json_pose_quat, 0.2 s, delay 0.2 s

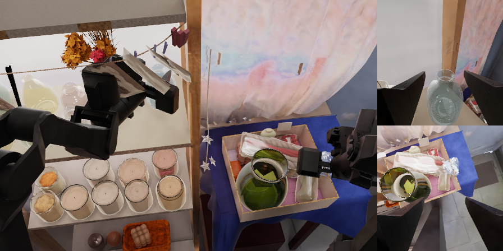R 269 -373 -68, 38 -12 -92, -30 -95 0, 67. L 475 19 117, 81 -55 -19, -56 -83 2, 64. Camera -51 -2 649, 57 -5 -82, -12 -99 -2
{"right": {"position": [0.269, -0.373, -0.068], "rotation": [0.033, 0.967, -0.151, 0.202], "gripper": 0.067}, "left": {"position": [0.475, 0.019, 0.117], "rotation": [0.193, 0.740, -0.218, 0.607], "gripper": 0.064}}

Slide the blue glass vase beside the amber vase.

{"right": {"position": [0.269, -0.373, -0.067]}, "left": {"position": [0.481, 0.015, 0.114], "rotation": [0.192, 0.739, -0.216, 0.609]}}
